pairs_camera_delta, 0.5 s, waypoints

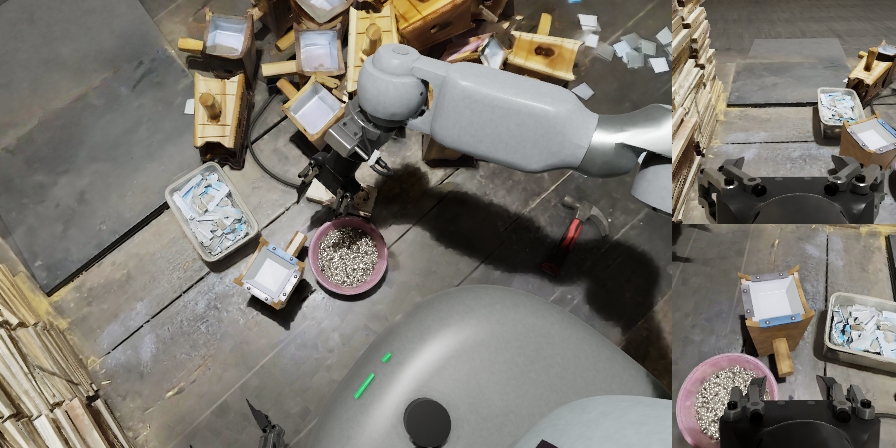R -42 -22 883, -40 55 73, -73 -67 10, 56. L -164 284 713, -51 -49 71, 78 -61 14, 97. Camera 1012, 0 -23 -97

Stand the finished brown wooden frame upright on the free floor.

R: position x=-30 y=+43 z=+43 rotation rx=+0.7 ry=+1.2 rz=-13.2 grip=-1
